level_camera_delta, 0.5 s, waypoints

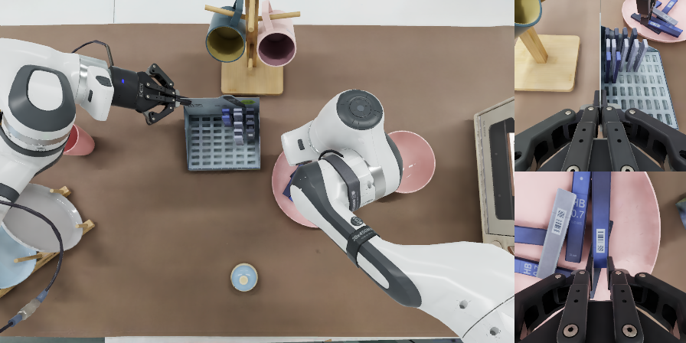R 121 826 125, -9 99 -9, -87 -3 49, 18. L -160 724 243, 77 63 2, 2 0 -100, 3. Camera 854, 0 99 12, 100 0 0

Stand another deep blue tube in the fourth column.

R496465499503497500482 L497504499499501501497
